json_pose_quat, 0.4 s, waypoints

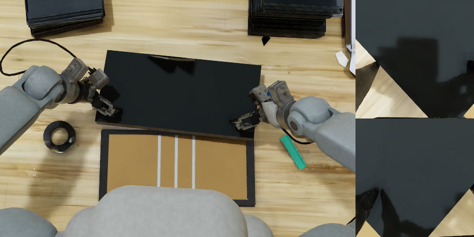R 392 -185 71, 20 43 -88, 59 -77 -24, 101. L 411 209 67, 13 -44 -89, -69 -69 24, 101. Camera 86 -9 1443, 20 1 -98, 6 -100 0
{"right": {"position": [0.392, -0.185, 0.071], "rotation": [0.180, -0.928, -0.285, -0.161], "gripper": 0.101}, "left": {"position": [0.411, 0.209, 0.067], "rotation": [0.188, 0.907, -0.348, 0.142], "gripper": 0.101}}

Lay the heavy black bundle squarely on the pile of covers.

{"right": {"position": [0.349, -0.145, 0.089], "rotation": [0.220, -0.911, -0.304, -0.173]}, "left": {"position": [0.361, 0.164, 0.086], "rotation": [0.228, 0.896, -0.347, 0.158]}}
